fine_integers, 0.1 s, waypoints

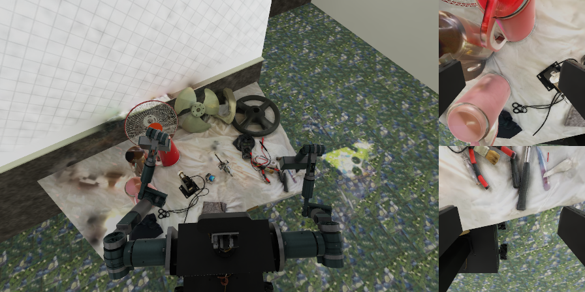R 435 -415 244, 3 1 -100, -2 -100 -1, 80. L 545 337 367, 20 11 -97, -8 -99 -13, 79. Camera -84 17 1506, 49 -2 -87, -5 -100 -1
43541,-41548,24417,-31270,349,-483,8000,54500,33732,36676,-30001,1442,-3017,7917

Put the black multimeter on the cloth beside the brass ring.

43543,-41528,24433,-31265,320,-492,8000,54455,33787,36699,-29977,1583,-3153,8000
